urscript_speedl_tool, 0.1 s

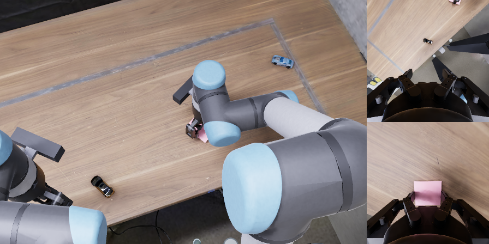R 60 1110 493, 0 100 0, 65 0 76, 72. L -281 820 203, 1 100 0, 92 -1 -40, 85. Camera 1135, 0 91 41, 100 0 0

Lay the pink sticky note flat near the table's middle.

speedl(in_tool([0.000, 0.000, 0.000, 0.00, 0.00, 0.00]), a=5) # right
rq_move(70) # right
speedl(in_tool([0.000, 0.000, 0.000, 0.00, 0.00, 0.00]), a=5) # left
rq_move(0) # left
